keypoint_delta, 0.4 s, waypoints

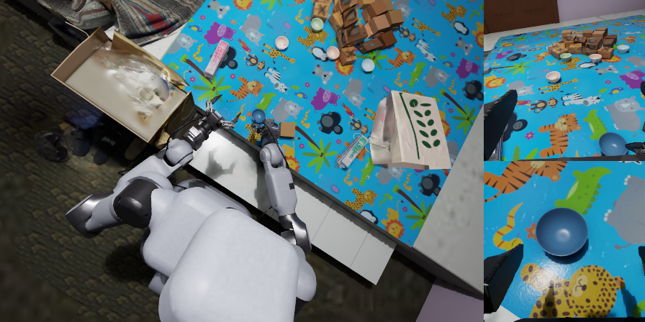R 247 1142 312, 7 76 65, 100 -1 -9, 100. L 62 906 319, 65 22 72, 74 4 -67, 100. Camera 1253, 11 99 9, 99 -11 0

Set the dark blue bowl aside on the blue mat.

R487518524494506488494508495
